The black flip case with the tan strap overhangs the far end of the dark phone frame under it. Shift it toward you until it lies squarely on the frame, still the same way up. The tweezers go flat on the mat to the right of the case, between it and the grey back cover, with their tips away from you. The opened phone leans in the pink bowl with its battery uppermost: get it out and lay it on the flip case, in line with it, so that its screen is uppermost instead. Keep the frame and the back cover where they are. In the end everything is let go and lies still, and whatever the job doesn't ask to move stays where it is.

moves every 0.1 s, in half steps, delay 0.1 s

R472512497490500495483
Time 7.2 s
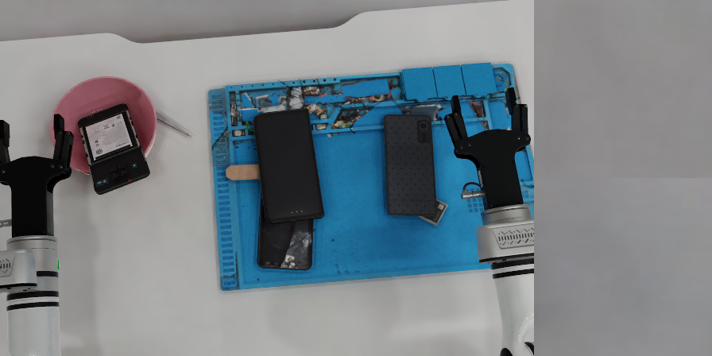C572 R568695337490493599599488509062e580654230 L425692329491493599600496508062e432653217

R445522492483502488483
R431524489479500492489
R458516494486500497500
R456516493486502497500
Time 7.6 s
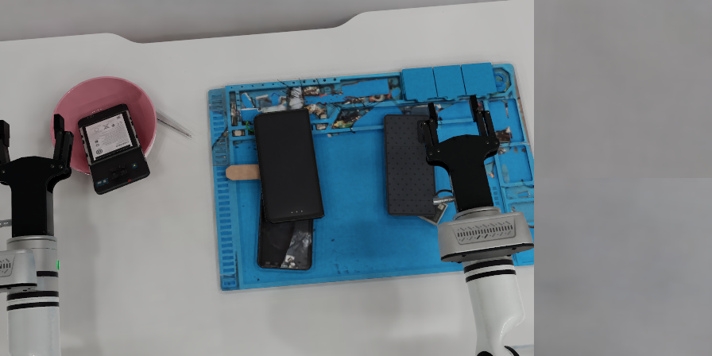C572 R556699336490505599598481511046e582655223 L425692329491493599600496508062e432653217

R446524492483502490500
R427526490479500492500e472508479
R456518493486502497500
R450516493486498499500
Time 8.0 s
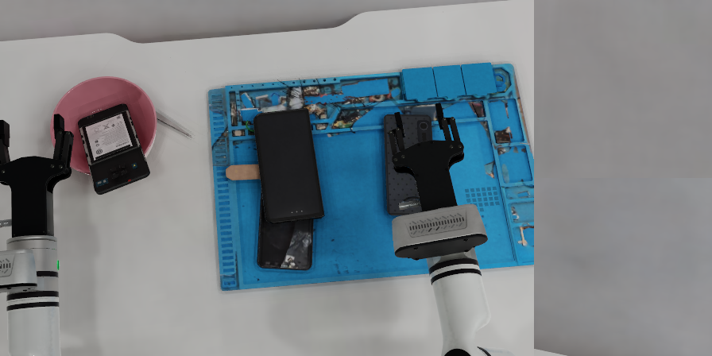C572 R546704335492517598596476512046e577657219 L425692329491493599600496508062e432653217

R443524492481496490500
R429524491477496494500
R433524489477494494500e470504497
R431524489476490496500e492500519
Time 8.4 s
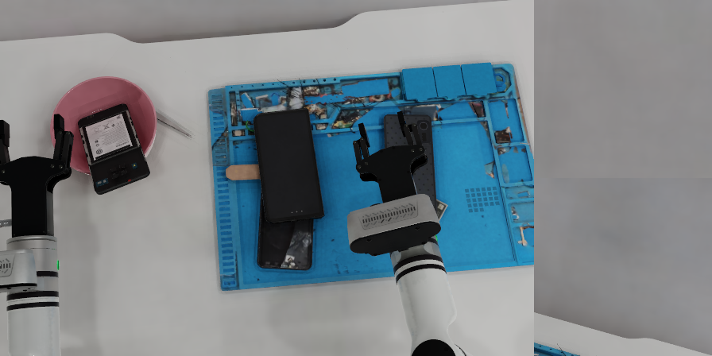C572 R534709333491532594593468519046e571658217 L425692329491493599600496508062e432653217

R437518491480490498500
R438516494478488498500
R431520491474482495500
R446508494484488502500e521492552
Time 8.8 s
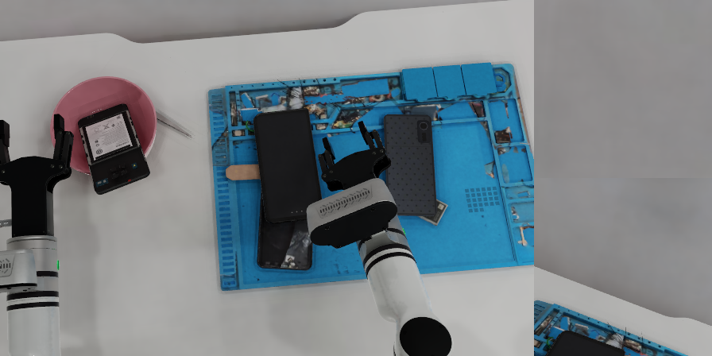C572 R521714331484548586588468535046e571657223 L425692329491493599600496508062e432653217

R452510493482486500500e535484572
R447518490477476492500
R431514491474472497500
R437514491474474497500
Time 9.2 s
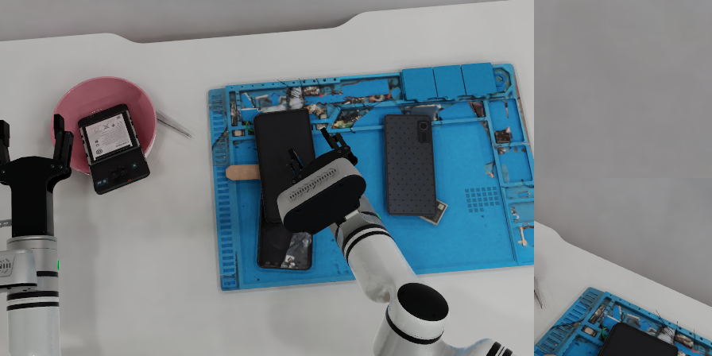C572 R509717329473561574581474552046e575652238 L425692329491493599600496508062e432653217

R441514492474474497500e511440610
R443514492474472497500e501430611
R470508499486482497500
R472506499488486499500
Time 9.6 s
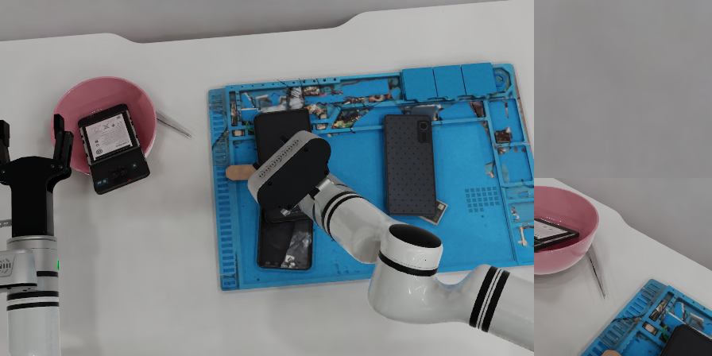C572 R499719327463572558571482568046e575642255 L425692329491493599600496508062e432653217

R467512493484484498500
R464504498486484499500
R482504500492490499500
R486504501492492499500
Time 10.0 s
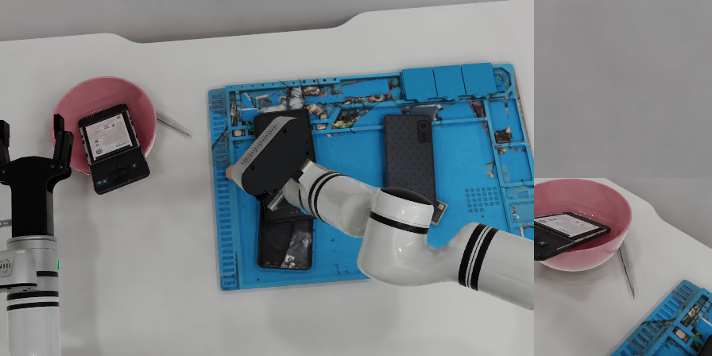C572 R493721326458578547563488576046e572635263 L425692329491493599600496508062e432653217

R486506499492492499500
R482500500494494499500
R486504499494494499500
R484504498494492499500
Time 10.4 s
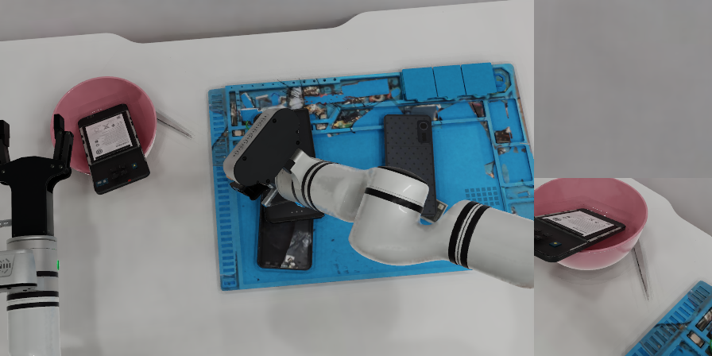C572 R490722325456580540559492580046e568631267 L425692329491493599600496508062e432653217

R486504499492494499500e474480515
R484502498492494499500
R488500501
R494500499
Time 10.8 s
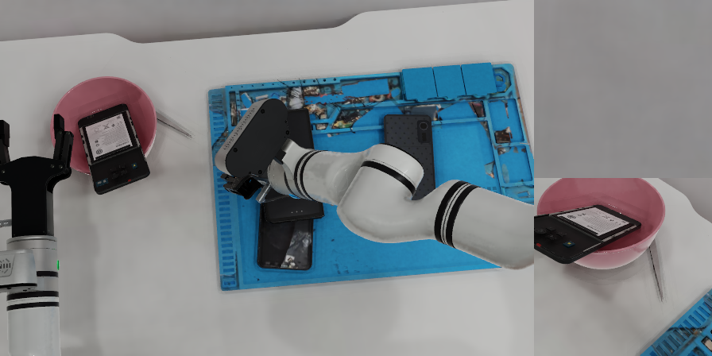C572 R487723325455582535555495583046e564628269 L425692329491493599600496508062e432653217

hold
hold
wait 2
R500518502498498500500
R500534504496496500500
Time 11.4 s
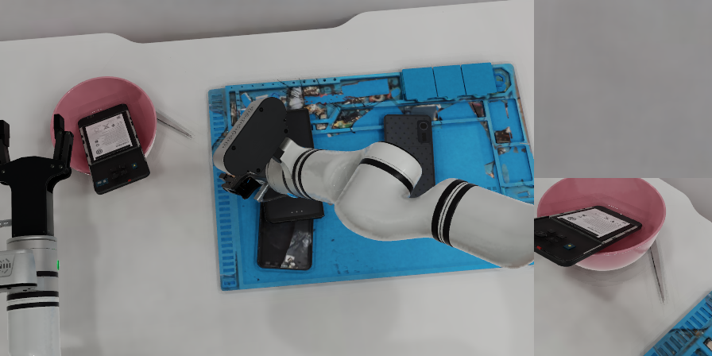C572 R487724325455583534553494584046e562629268 L425692329491493599600496508062e432653217

R500534504494502501500
R500526504494504501500
R500524502
R500522500
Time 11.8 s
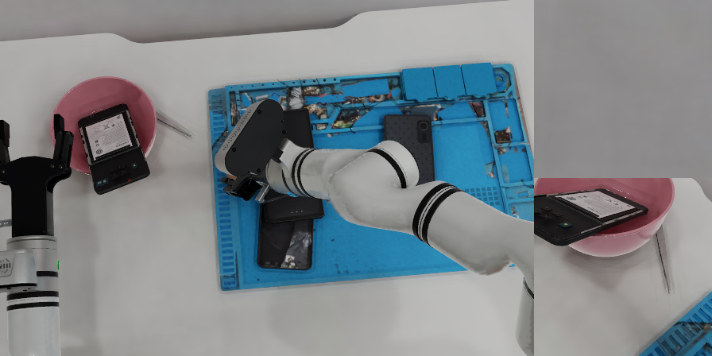C572 R487730326455583532553496585046e557632266 L425692329491493599600496508062e432653217

R500512498500504500486
R500504500500502500486
R502500500502498500491
hold
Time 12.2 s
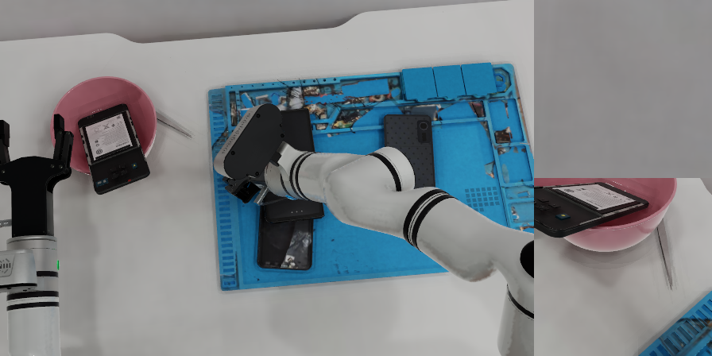C572 R487732325455583532554497584033e554633265 L425692329491493599600496508062e432653217

hold
hold
R499500488500508500500
R497500474500514500500
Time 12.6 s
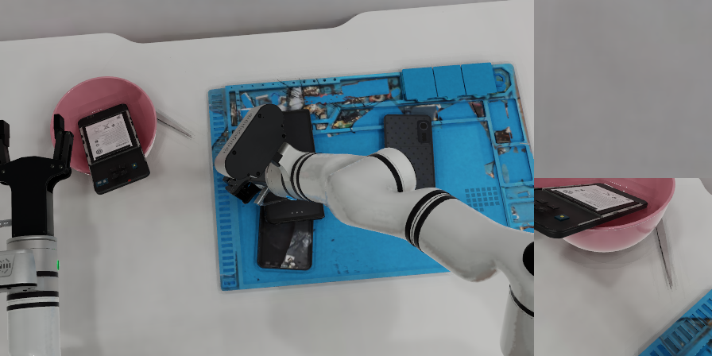C572 R487731324456583534560498580033e556633265 L425692329491493599600496508062e432653217

R494502461502506496500
R494502461502508496500
R494500463502508498500
R493502467502506498500
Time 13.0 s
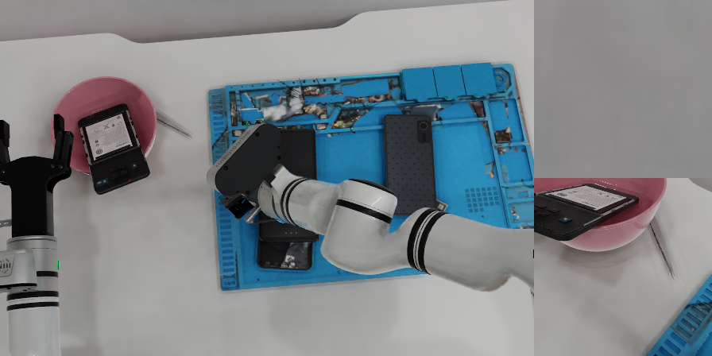C572 R486732318460583538565497576033e559632266 L425692329491493599600496508062e432653217

R496502476500508500500
R494502477500506500500
R494500477500506500500
R494500477498506500500
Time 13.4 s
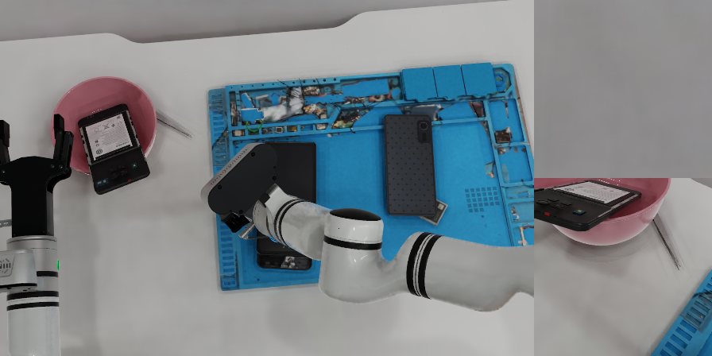C572 R486732315463583541570496572033e560635264 L425692329491493599600496508062e432653217

R494500479498506500500e498502498
R496502483
R495500487500500500510
R497498492500500502510
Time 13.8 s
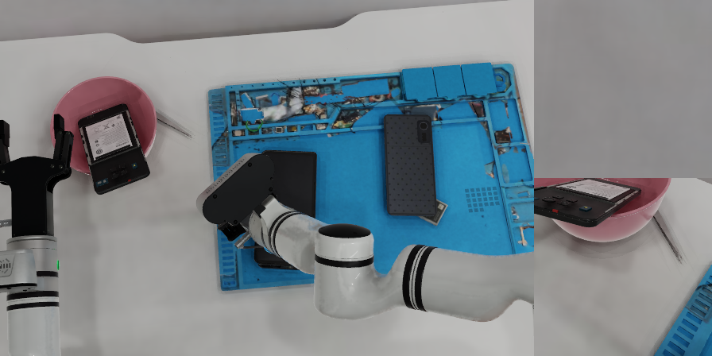C572 R485732312464584542572496569035e560636263 L425692329491493599600496508062e432653217

R499500494500500502507
hold
Re495494506
Re495494506
